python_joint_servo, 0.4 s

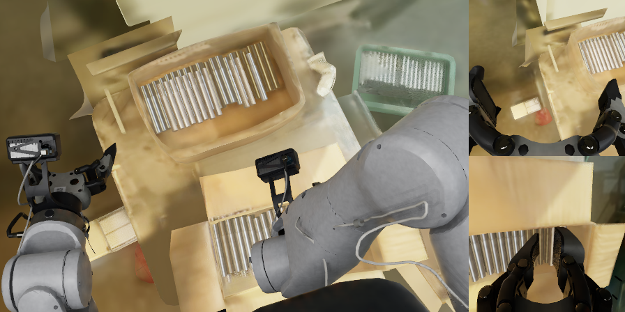R joints 31 -101 -58 -119 127 43 -44, 291 -137 118, 38 -35 -86, 0 -93 38, 16. L joints 89 -85 -93 -127 77 -7 -63, 457 233 245, 81 -15 -56, -16 -99 2, 121. Camera 227 28 1170, 16 -4 -99, -26 -97 0
right.servo_j([0.539, -1.765, -1.009, -2.080, 2.218, 0.755, -0.766])
right.gripper.move(0.016)
left.servo_j([1.558, -1.480, -1.619, -2.221, 1.345, -0.115, -1.101])
left.gripper.move(0.121)

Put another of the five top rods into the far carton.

right.servo_j([0.280, -1.832, -1.142, -2.079, 2.297, 0.617, -1.004])
right.gripper.move(0.015)
